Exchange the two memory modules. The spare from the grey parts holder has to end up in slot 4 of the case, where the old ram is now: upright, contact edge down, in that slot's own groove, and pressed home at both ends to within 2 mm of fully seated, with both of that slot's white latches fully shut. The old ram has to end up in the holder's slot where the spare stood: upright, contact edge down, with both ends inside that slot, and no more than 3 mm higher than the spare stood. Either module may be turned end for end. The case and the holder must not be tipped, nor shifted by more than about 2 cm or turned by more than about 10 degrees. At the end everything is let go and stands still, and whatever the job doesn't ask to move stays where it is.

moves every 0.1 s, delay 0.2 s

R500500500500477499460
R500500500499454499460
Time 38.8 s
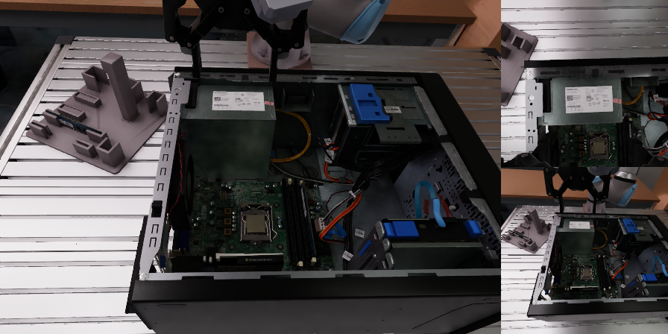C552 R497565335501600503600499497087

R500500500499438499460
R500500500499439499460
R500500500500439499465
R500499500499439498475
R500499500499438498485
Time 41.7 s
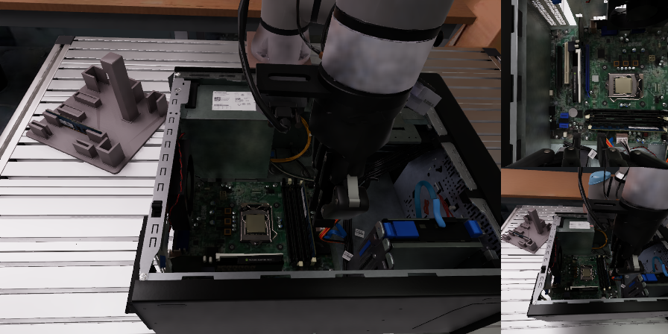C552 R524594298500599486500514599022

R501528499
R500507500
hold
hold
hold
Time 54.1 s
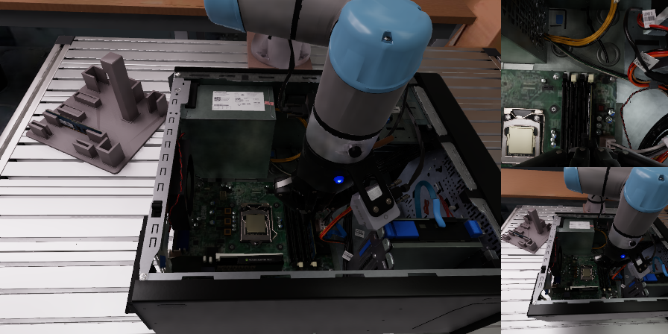C552 R527614315500600501600500503003

R500496499502500500497
R500496499
R500496500
R500496500
R500495500
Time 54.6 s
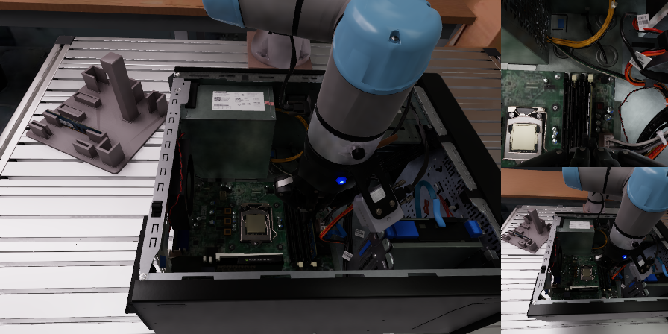C552 R527612314500600504600500503003

R500497500
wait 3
R500497501
R500494501
R500488500
R500485500
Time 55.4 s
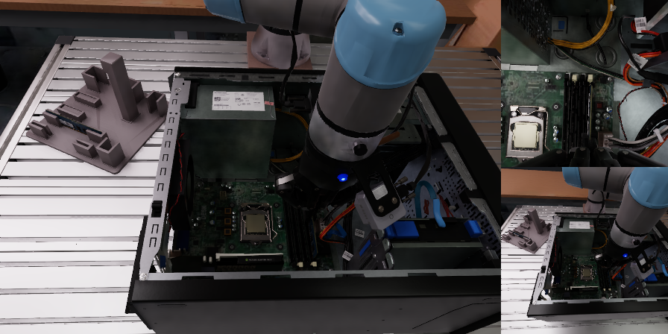C552 R527610314500600503600500503003

R500478500
R500474500
R497462499499500500497
R495453499497500500497
R487445497497500500497
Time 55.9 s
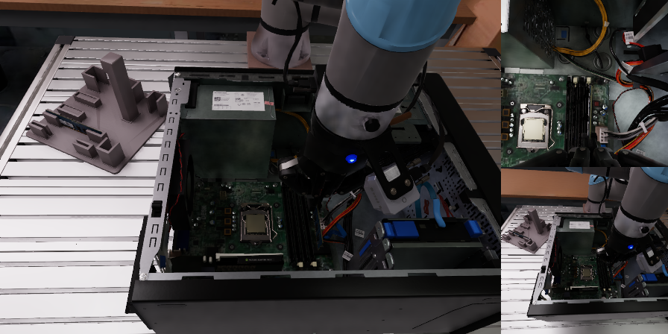C552 R527599314500600503600500503003

R482445495
R475445494
R473447494
R474454494
R477460494
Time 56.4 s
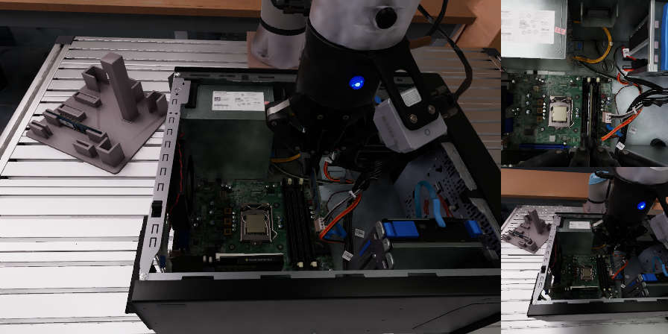C552 R518574312500600501600500503003

R487478497
R494491499
hold
hold
hold
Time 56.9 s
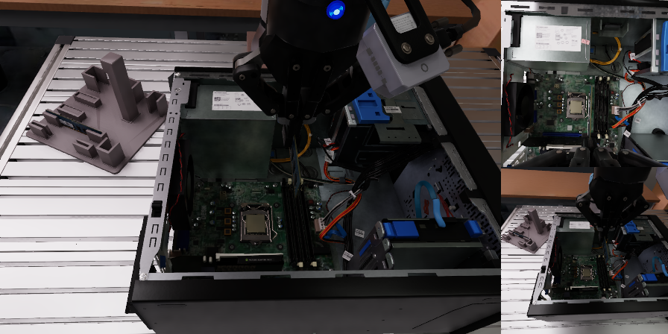C552 R512564311500600501600500503003

R496500501499502500497
R486500502499508500497
R471500503500517500497
R456500506500526500497
R443500509500533500497
R433501515500539500497
R426501520500544500497
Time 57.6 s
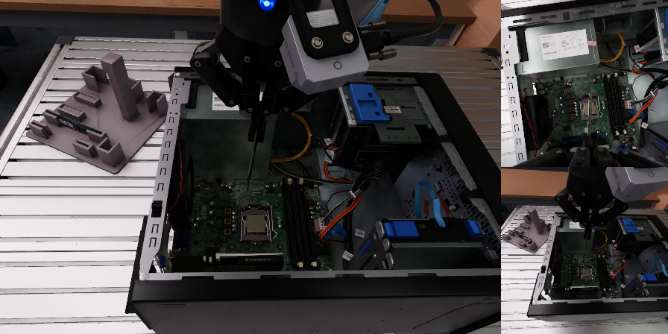C552 R498564313500600500597500474003

R420501527500548500497
R418500533500550500497
R419500540500551500497
R422500545500551500497
R427501548500549499497
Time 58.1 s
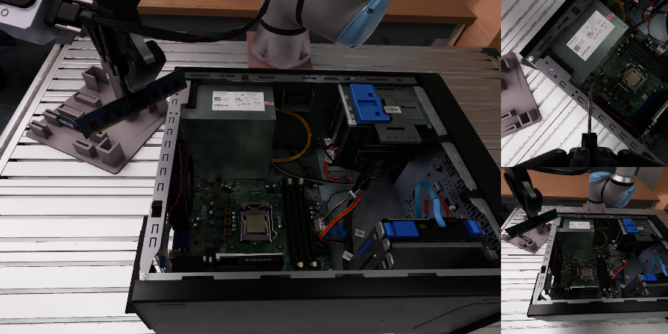C552 R465564324499600500559501419003

R434501550499547499497
R442501549500543500497
R452500546500538500497
R462500539500530500497
R472500530500523500497
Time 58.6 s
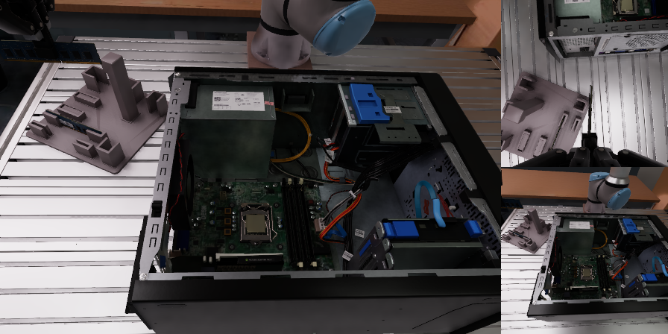C552 R432564349500600500482500402003

R484500518500514500497
R493501508500507500497
R498501502
hold
hold
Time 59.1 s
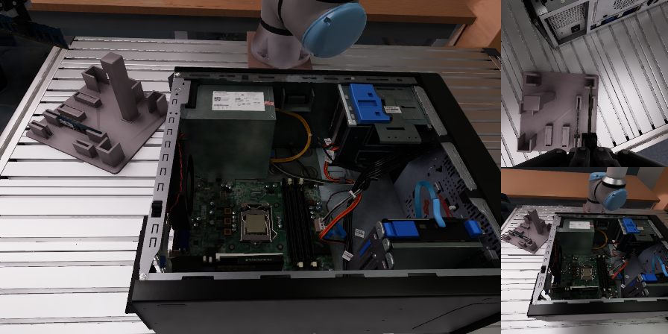C552 R424564357500600500460500408003

hold
R498506499
R491522498
R484544497501500502497
R480562497502500503497
R481572498502500504497
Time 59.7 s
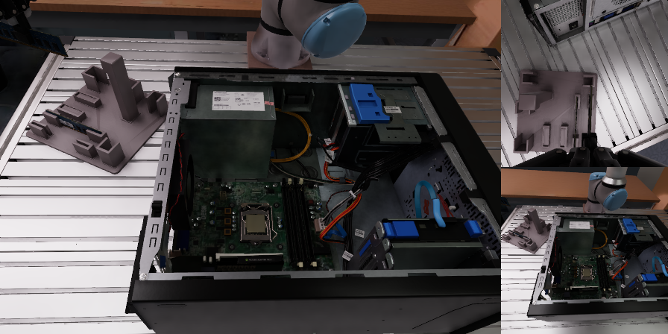C552 R422571356499600500460500408003

R485574499502501504497
R491569501502501503497
R496556502502501503497
R499536502
R500517501
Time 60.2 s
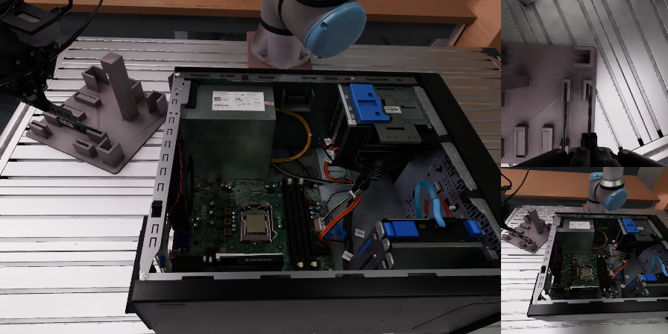C552 R415600356493600503459500409003

R500504500
hold
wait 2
R500504500501500501497
R501508500501500502497
R501510500501500503497
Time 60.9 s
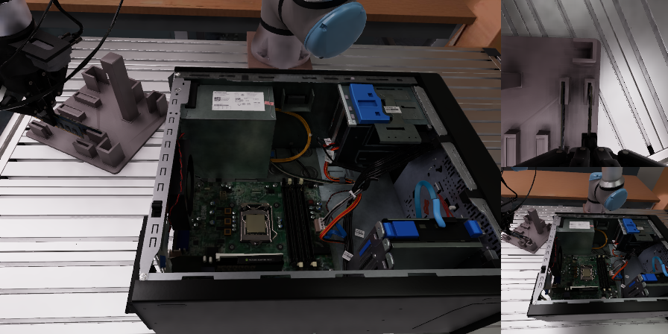C552 R415607356492600504459500409003

R501510500
R500509500
R500507500
R501505499
R502504499
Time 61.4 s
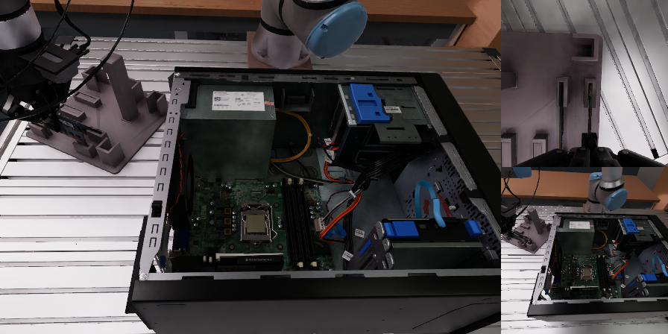C552 R415611356489599505459500409003

R502505499
R501505500
R500506500500500498497
R500506500499500497497
R499505500499500497497
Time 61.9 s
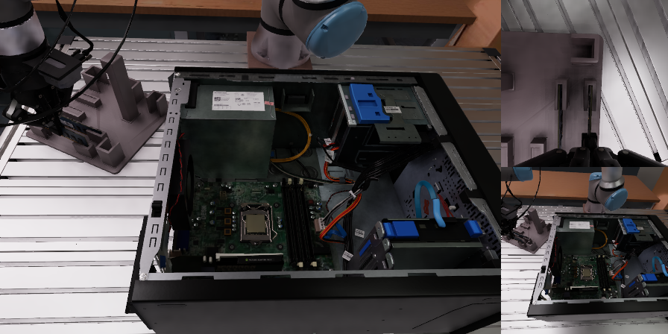C552 R416613356490599505459500409003

R499504500499500498497
R499504500
R500504500499500499497
R500503500
R500503501499499498497
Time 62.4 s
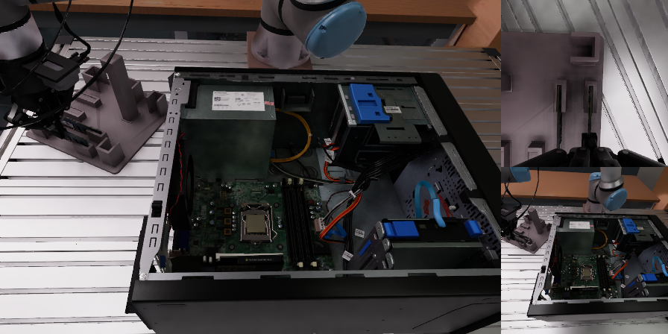C552 R416615356493600503459500409003

R500504501
R499503500
R499503500
R500503500
R500503500
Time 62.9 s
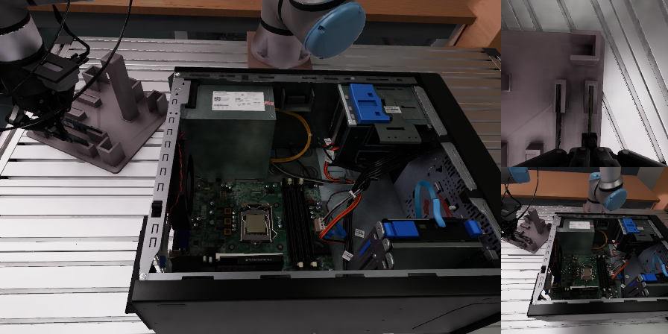C552 R416616356495600503460500408003

R500503500
R500503500
R500503500
R500503500
R500503500
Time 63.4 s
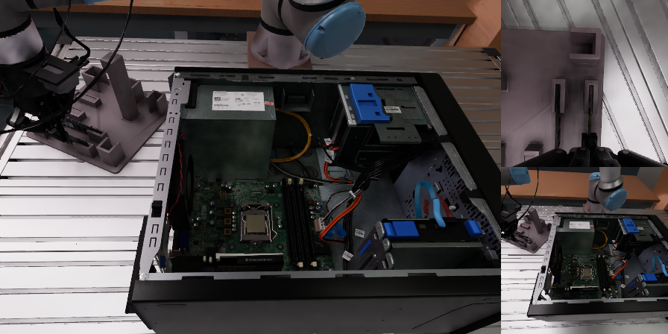C552 R416617356495600503460500408003

R500502500
hold
hold
hold
R500501500500500500514
R500500500500500500510
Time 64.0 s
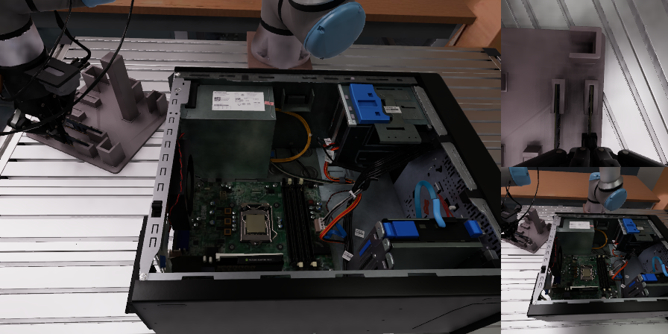C552 R415618356495600503460500408003

R501499500500500500510
R501497500
R500492500498500497500
R500488499497500494500
R500485501498501495500
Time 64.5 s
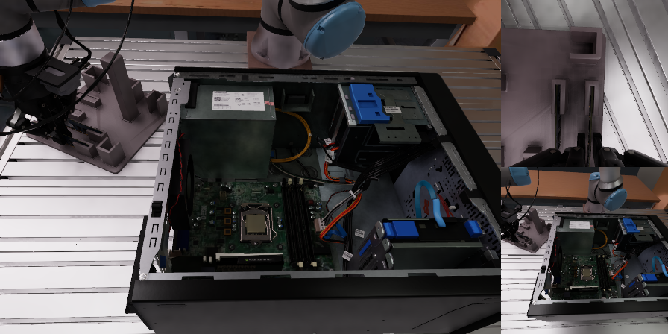C552 R416618356495600502460500408012

R501486503
R501489506
R501492507
R503494507
R503495506
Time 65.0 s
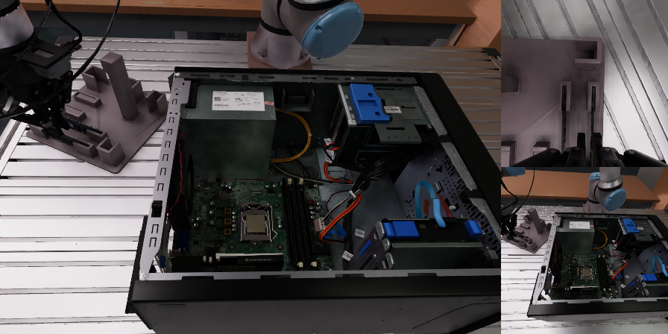C552 R416612358500600500459501409012

R502496506
R502496506
R502496505
R502496504
R501497504
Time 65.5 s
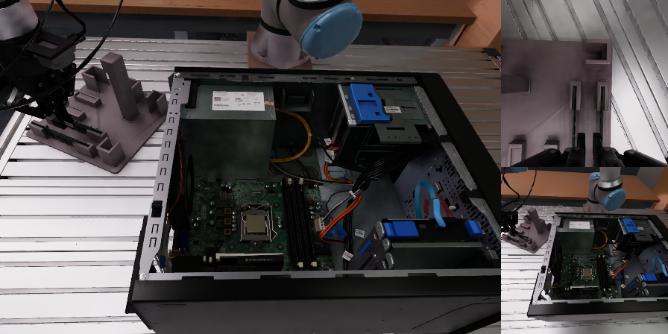C552 R418611360500600500459501409012

R501497504
R501497504
R501497504
R501498503
R501498502
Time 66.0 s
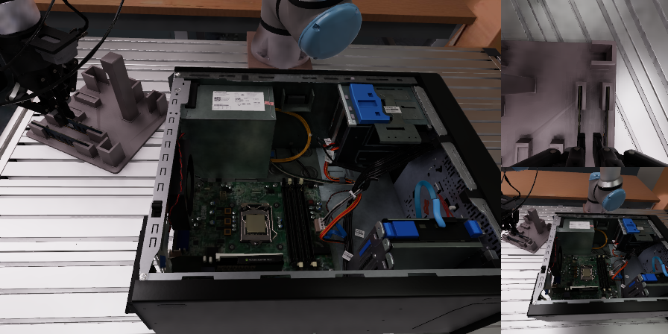C552 R418610362500600500459501409012

R501498502
R501498503
R501498503
R501498503
R500497502
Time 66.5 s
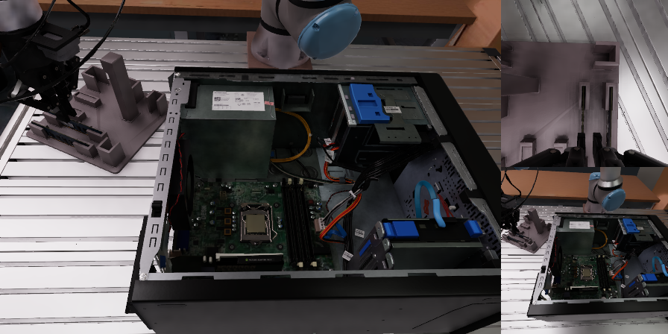C552 R419610363500600500459501409012

R501498503
R501498503
R501498503
R500497502
R500498501
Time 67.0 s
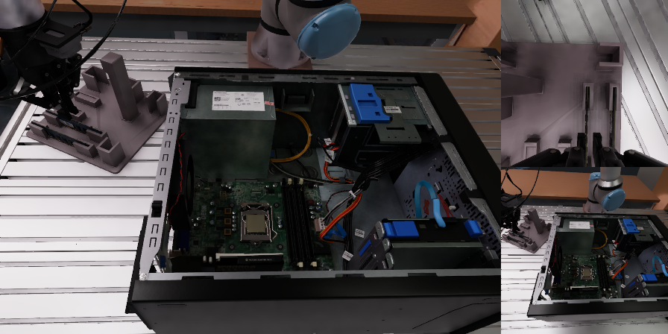C552 R419609364501600500459501409012

hold
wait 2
R500505501
R500511501
R500512501500499500500
R500513500
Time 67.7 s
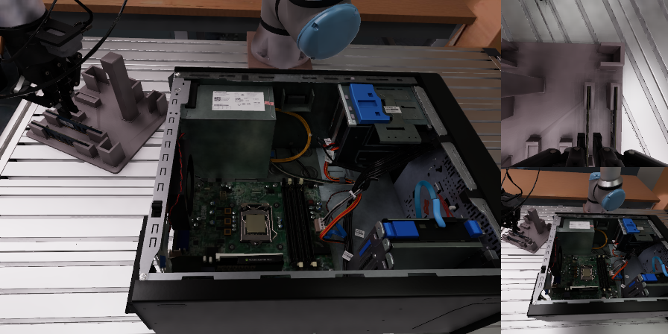C552 R419609364500600500459501409012

R500514500
R500515500
R500512500
R500509500
R500507500
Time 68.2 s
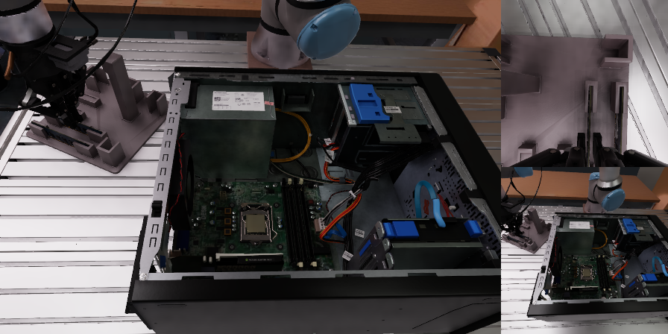C552 R419615364500600500460500408012

R501504500500500500487
R500502500500500500487
R500501500500500500487
hold
hold
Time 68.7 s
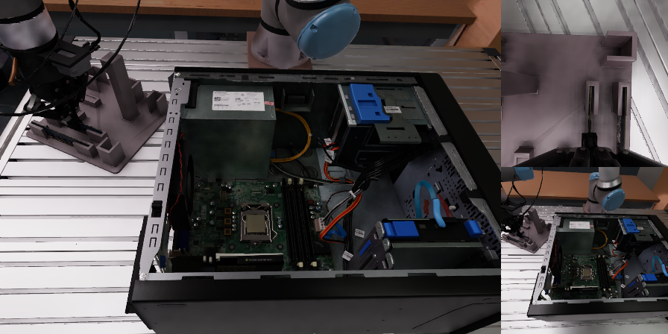C552 R419617364500600500460500408003

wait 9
R500499500
R500497500
R500494500
R500491500
R500487500
R500484500
R500479500
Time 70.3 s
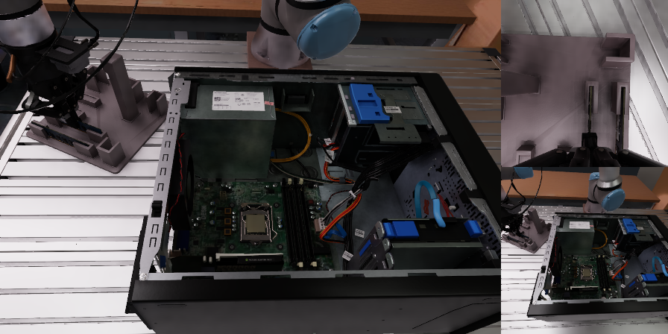C552 R419616364500600501460501408003

R499476500
R500466499
R500458499
R502450496
R504448494
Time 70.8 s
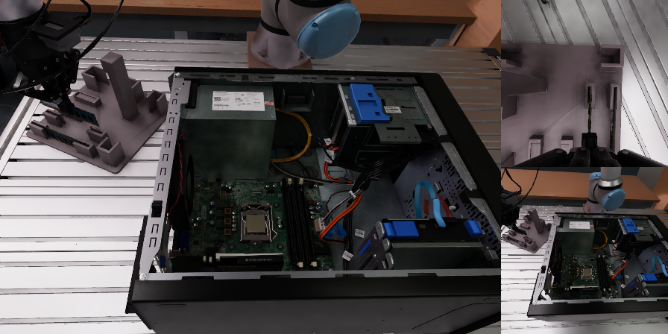C552 R420605364501600501460501408003

R506446490
R508447488
R509448485
R510449485
R509455486
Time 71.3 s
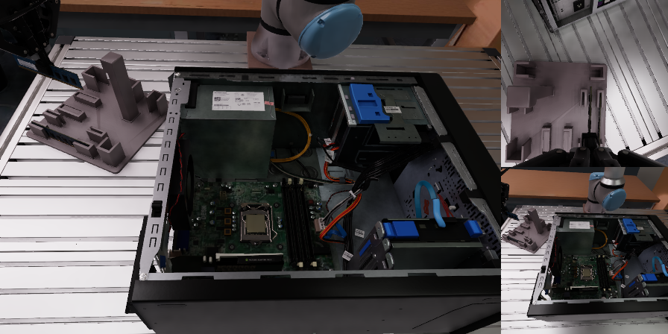C552 R422579360500600501460501408003

R508462489
R505479493
R502491497
hold
hold
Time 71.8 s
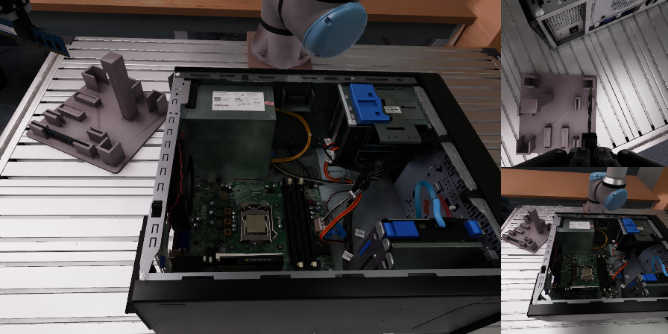C552 R425565356500600501460501408003

hold
R502500497499498500497
R508500490499493500497
R518500480500485500497
R529499471500477500497
R538499463500470500497
R546499458500464500497
R555500454500459500497
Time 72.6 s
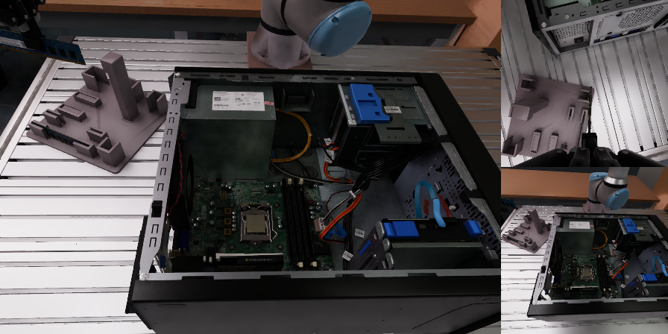C552 R434564346500600500485500401003

R562500454500455501497
R568500455500453501497
R573500458500452501497
R576500462501452500497
R578500468501452500497
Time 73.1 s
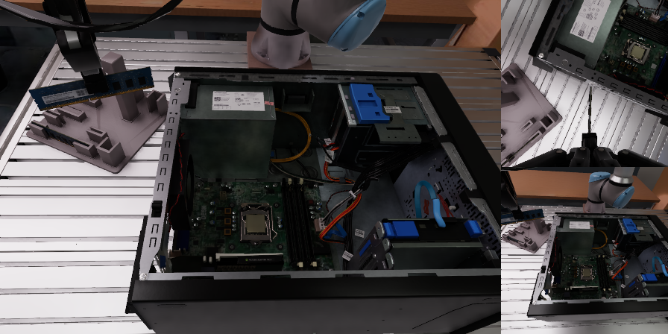C552 R459564327500600500547500412003

R576500474501454500497
R572500479500456500497
R567500485500460500497
R559499490500465500497
R549500494500472500497
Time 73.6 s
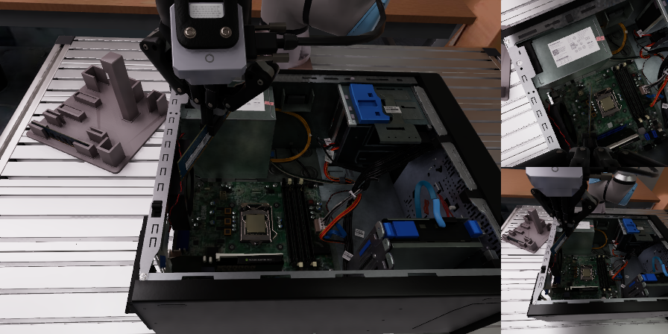C552 R497564313500600500596500473003

R536500496500479500497
R522500498500487500497
R510500500500494500497
R502500500
hold
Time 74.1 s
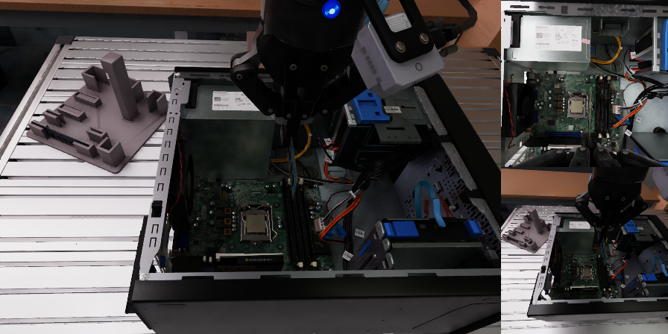C552 R512564311500600500600500503003

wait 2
R502506499
R506524497
R512548496
R518568498499500500497
R523577502
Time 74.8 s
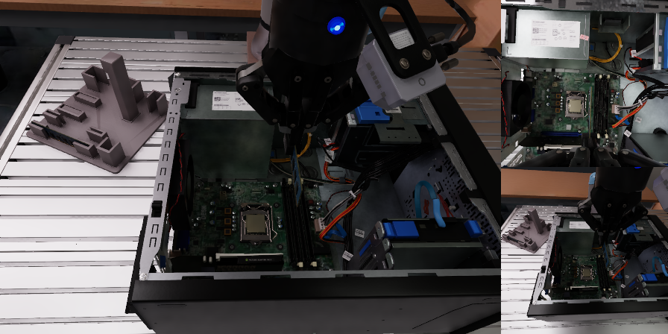C552 R514572310500600499600500504003

R526578509498500500497
R526570513
R522556515498500499497
R515535511
R507516507
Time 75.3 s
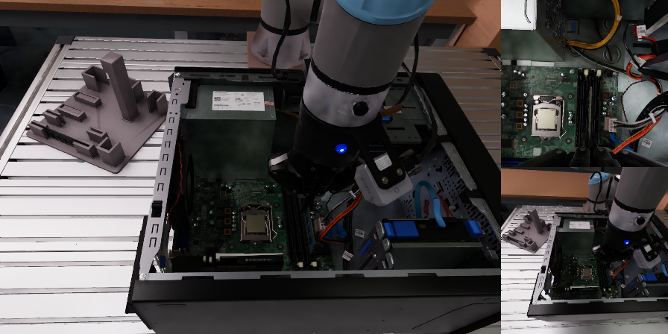C552 R525604313500600497600500504003

R502504502
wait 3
R500503500
R500505501
R500506501
R500505501
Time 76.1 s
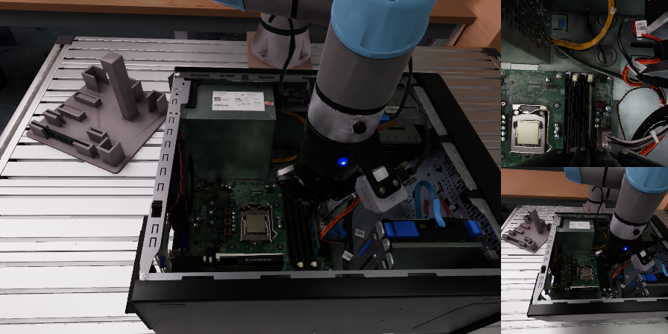C552 R527609315500600496600500504003

R500505500
R500505501
R500504501
R500504501
R500503500
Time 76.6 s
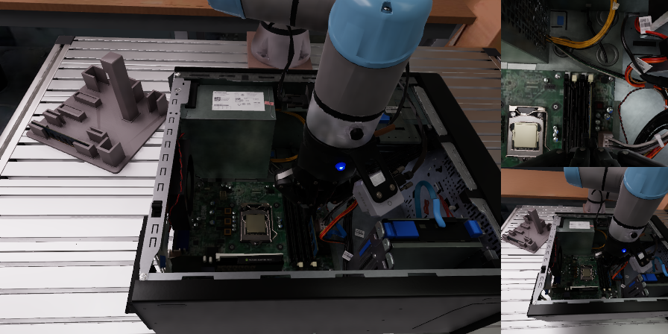C552 R527611315500600496600500504003

R500503501
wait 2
R500501502
R500501502
R500501501501500500497
R500500500502500501497
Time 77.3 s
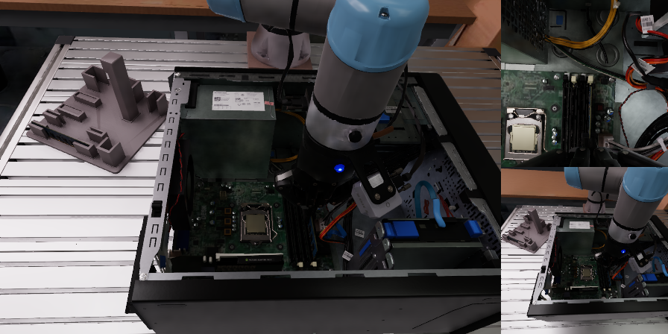C552 R527612315501600496600500504003

R500501500503500501497
R500501500503500500497
R500502500
R500502500502500500497
R500502500
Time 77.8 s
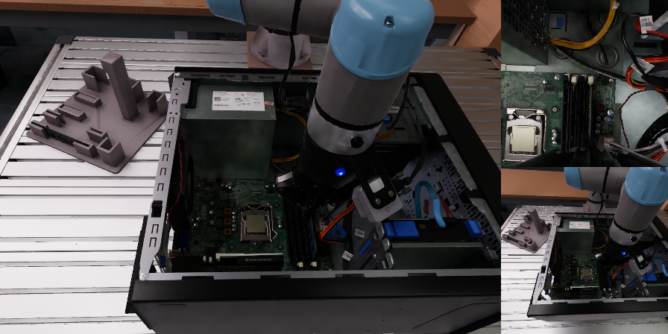C552 R527612315500600499600500504003

R500502500
R500502501
R500503501
R500502500
hold
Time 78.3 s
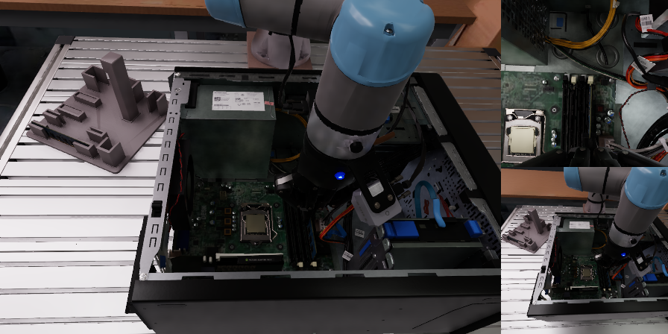C552 R527613315500600500600500504002

R500500500
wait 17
R500501500
hold
R500502500
R500502501
R500502501
R500503501
R500503501
R500503501
R500503501
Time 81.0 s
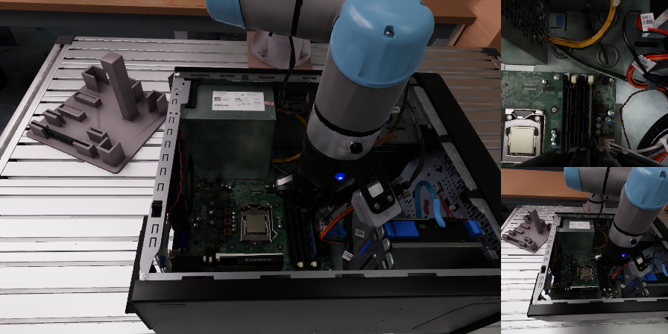C552 R527614315500600500600500504002

R500503501
R500500500
R500500500
R500498501
R500498500
R500498499
R500499497
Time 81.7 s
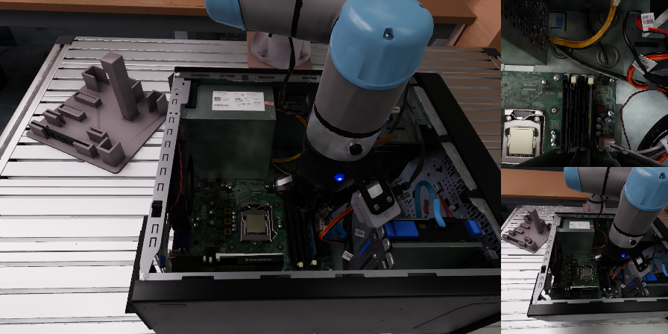C552 R527614315500600501600500504002

R500499496
R500494495
R500491500
R499492501
R499490500
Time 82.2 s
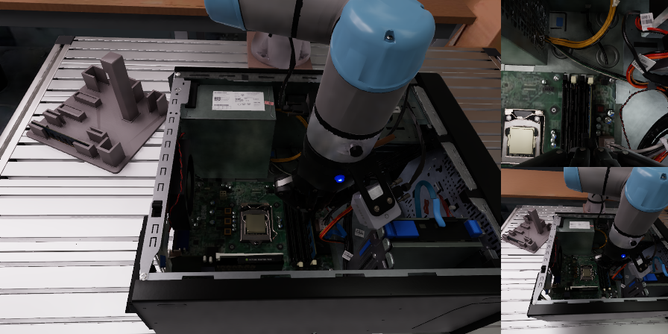C552 R527613315500600502600500504003

R500495499
R500496498
R500499498
hold
hold
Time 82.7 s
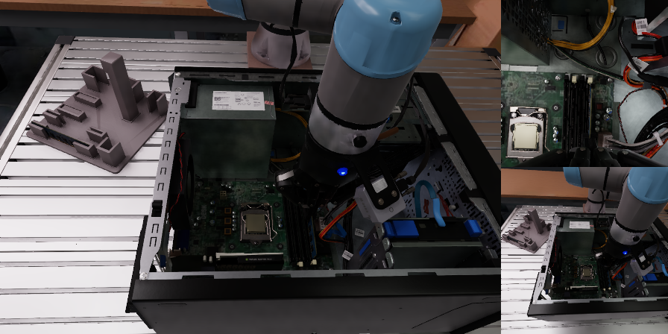C552 R527610315500600501600500504002

hold
R500499499
R500498499
R500497500
R500496500
R500496500
R500497499
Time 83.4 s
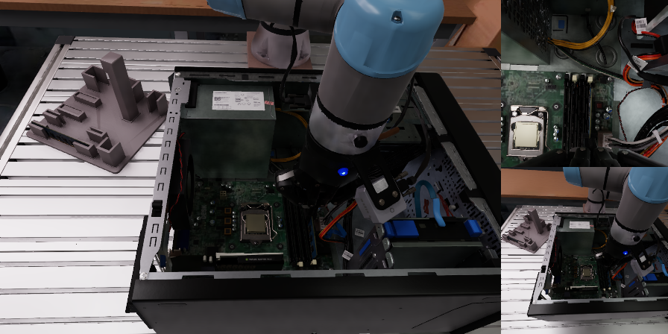C552 R527610315500600501600500504002

hold
hold
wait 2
R500501501496500500498
R500502502489500499498
R500502504486500499498
